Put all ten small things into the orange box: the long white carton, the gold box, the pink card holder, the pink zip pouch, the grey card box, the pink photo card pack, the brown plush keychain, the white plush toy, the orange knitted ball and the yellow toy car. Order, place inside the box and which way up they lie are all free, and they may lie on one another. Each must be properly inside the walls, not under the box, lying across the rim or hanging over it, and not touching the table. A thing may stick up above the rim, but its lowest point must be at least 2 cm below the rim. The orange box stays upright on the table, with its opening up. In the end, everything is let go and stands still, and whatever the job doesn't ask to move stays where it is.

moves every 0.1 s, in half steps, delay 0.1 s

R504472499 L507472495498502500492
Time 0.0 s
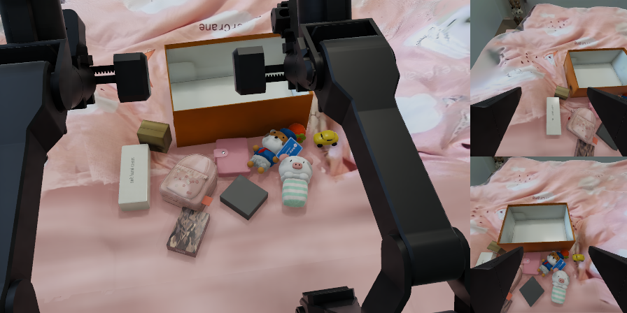C553 R522606374490565575599500513086 L448605366492564577599500510087

R508446499498502500500 L514444490498502500493
R561452494482516498500 L554476457480514499500
R613474489468528498500 L593528426460528498500
R635526487456536500500 L602578419445538502500
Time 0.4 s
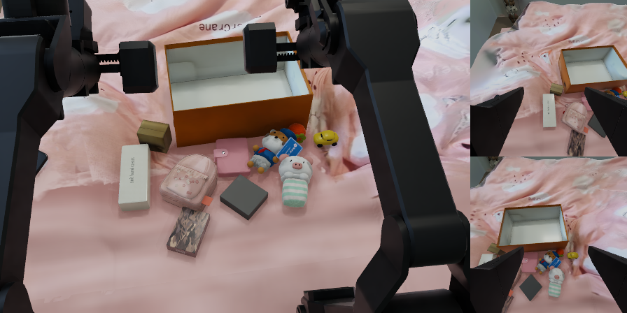C553 R533598373498573568600500502085 L458602357500574567600501500079

R627566489451538503500 L589600426443542506500
R594588493465528503500 L571622443453534506500
R565586497482516501500 L555634455463526507500
R532572500494506501500 L541640469477516505500
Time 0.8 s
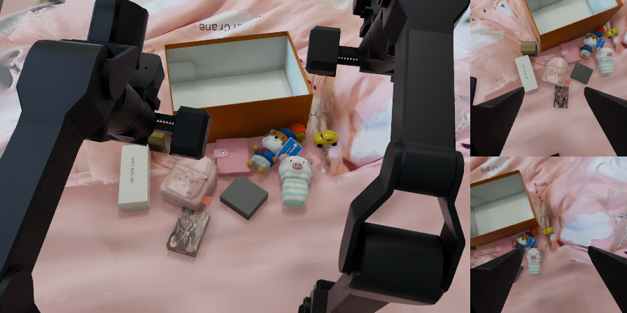C553 R551611371507587548599501484085 L472621346509591541597500477079

R518560501 L534640474485512504500
R506534499 L529630480492506503500
R502510498 L525614483496504501500
L518588488
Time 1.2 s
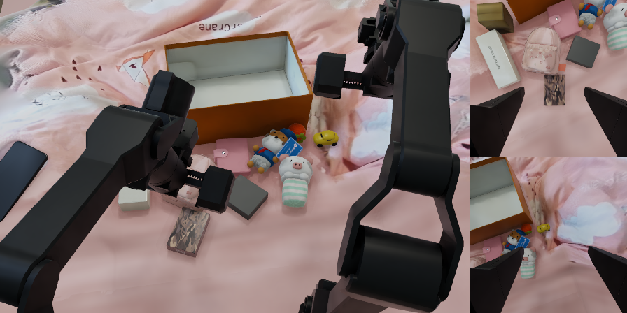C553 R555621371508588547598501482085 L479648341510595530595500469079

L511568491
L506534497
L500512500
hold
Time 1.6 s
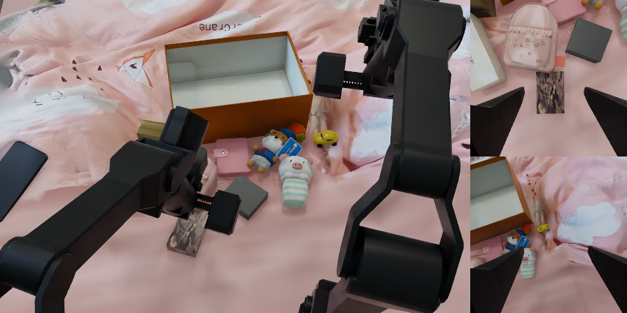C553 R555621371508588547598501482085 L481659339510595530595500469079

hold
hold
hold
L498528500
L498554502498498502500
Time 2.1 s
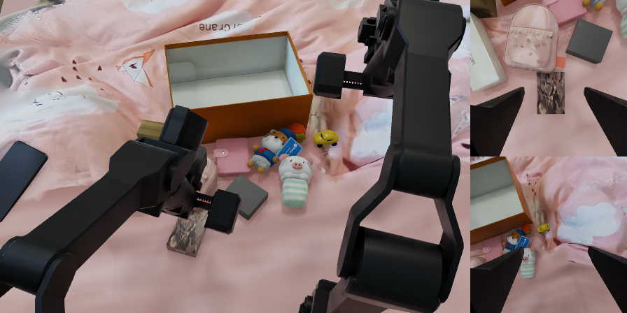C553 R555621371508588547598501482085 L481660339510595530595500469079

L496570499
L498570500
L498558498
L500542500
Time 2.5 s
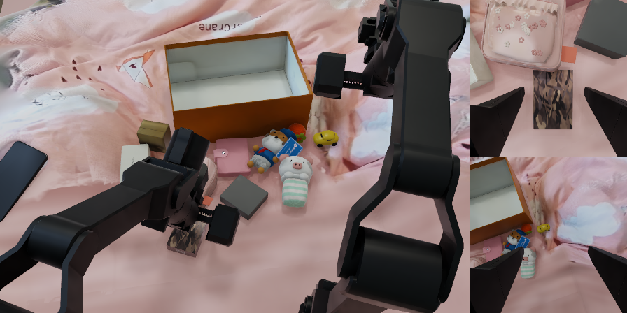C553 R555621371508588547598501482085 L481672340509595529595500470079

L500520502500500500460
L500508500500500500460
L498500498500500500466
L500500498500500500481
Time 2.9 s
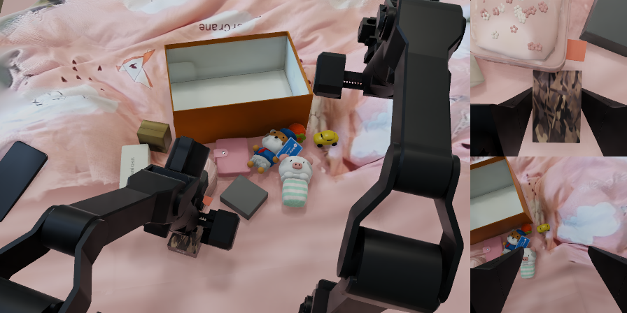C553 R555621371508588547598501482085 L480676340508595530595501470050

L500502498500500500481
L500500500500500500481
L498468498
L498436500
L503394508
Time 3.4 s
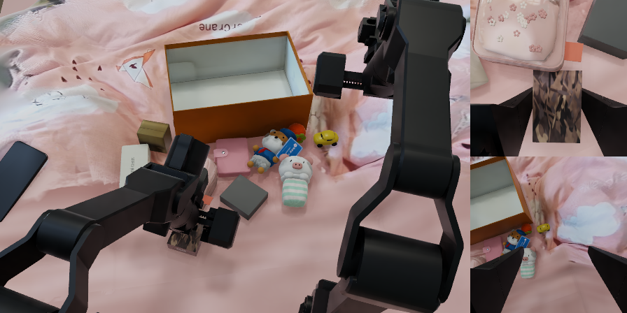C553 R555621371508588547598501482085 L480671339508595529595501470050

L503372510
L513368548503490496490
L520382575501484494490
L528400603501470490490
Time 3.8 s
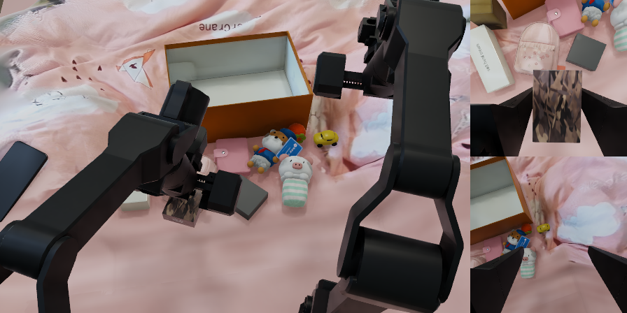C553 R555621371508588547598501482085 L482649346508595530596500473050

L531412613500460488490
L533430624502454486490
L533442628506454485490
L534462632510468487490
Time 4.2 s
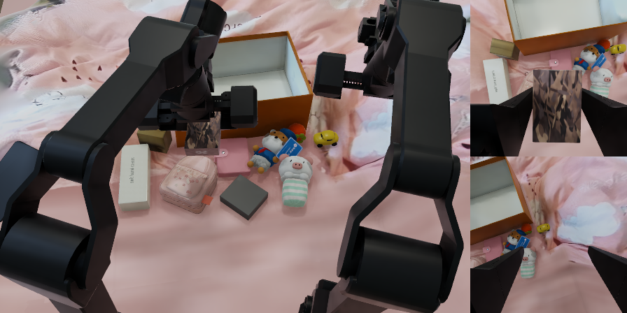C553 R555621371508588547598501482085 L489632372508594533599490504050

L537474637516482488490
L539498641515494494490
L539516641513498496490
L532560620508500497490
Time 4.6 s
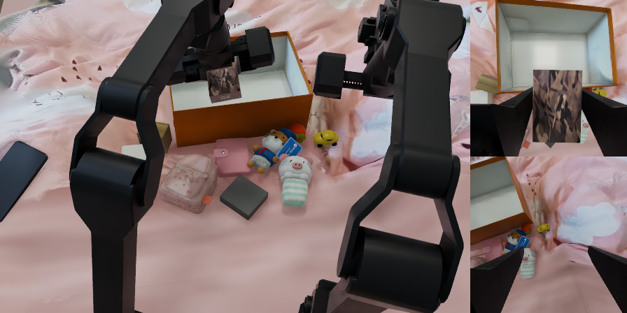C553 R555621371508588547598501482085 L497632400510590542598484511050

L525596594
L516626557494500501490
L508634529487500504490
L505622511487500504490
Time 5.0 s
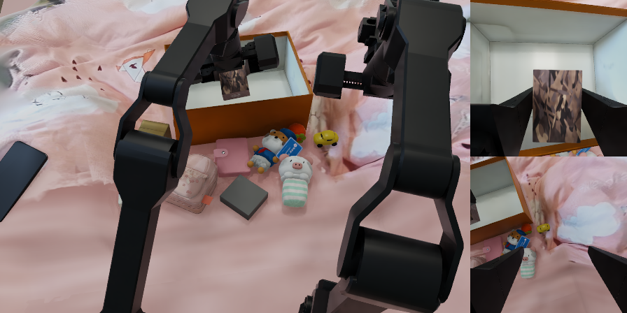C553 R555621371508588547598501482085 L500652412509591540598485512050

L503604506487500504490
L503574505492500503490
L501552504
L500526502498500500518
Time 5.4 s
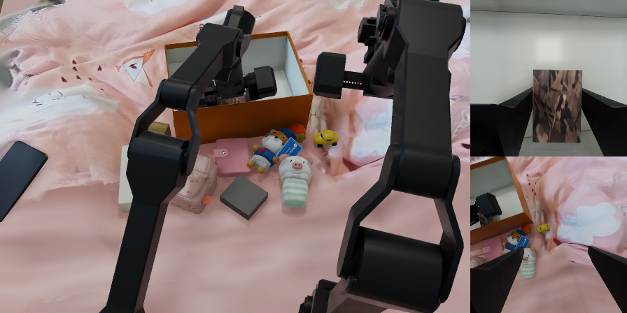C553 R555621371508588547598501482085 L500672413507594533599489513050

L502508502500500500518
L502496502500500500516
hold
hold
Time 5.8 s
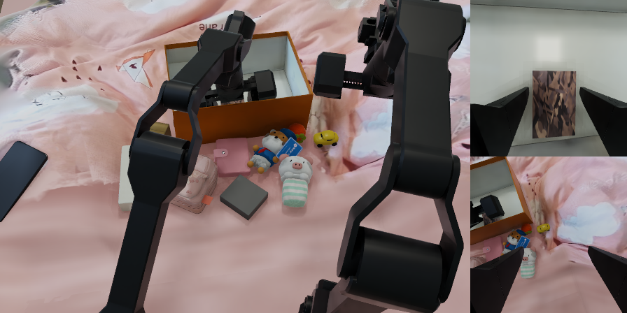C553 R555621371508588547598501482085 L500673413507594532599489513067

hold
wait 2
L496470497502500500500
L497440494504500499500
L482400483506500499500
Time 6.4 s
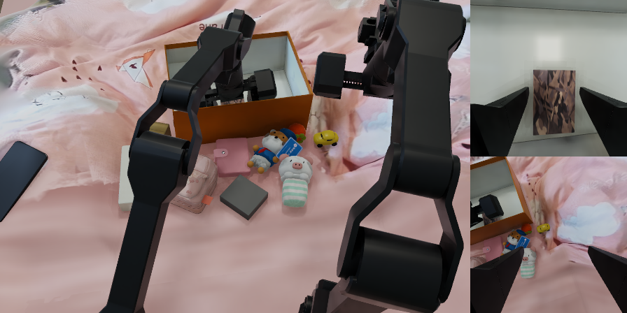C553 R555621371508588547598501482085 L500668413507594533599488513067

L469378474
L444384450499500504500
L427398433495500505500
L409436417495502507500
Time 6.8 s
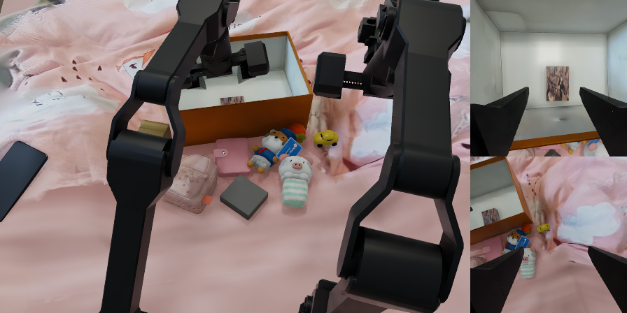C553 R555621371508588547598501482085 L490645404505594534599490513067

L400462409495502509500
L396488405496502512500
L394500404496502512500
L396528407499502510500
